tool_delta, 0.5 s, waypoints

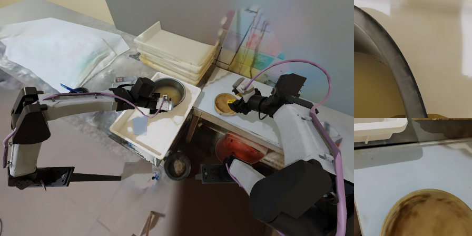R 257 430 325, -39 61 69, 67 -32 67, 44. L -45 544 347, 70 68 23, -8 40 -91, 10. Camera 609, 1 89 46, 100 -1 0

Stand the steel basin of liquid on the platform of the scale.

R500500500 L522447391505498503490
